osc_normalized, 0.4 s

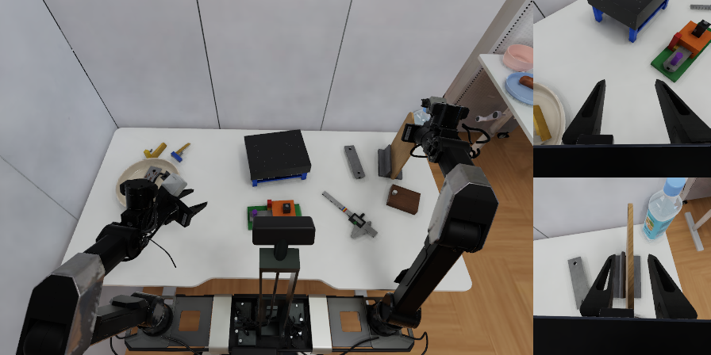R 475 -433 207, 81 -15 -57, -19 -98 0, 38. L 264 207 152, 65 -57 -50, -66 -75 -1, 58. Camera -133 22 853, 56 -1 -83, 0 -100 1

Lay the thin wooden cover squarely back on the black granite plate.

[0.044, -0.014, -0.054, 0.000, 0.000, 0.000, 0.22, 0.000, 0.000, 0.000, 0.000, 0.000, 0.000, -0.22]
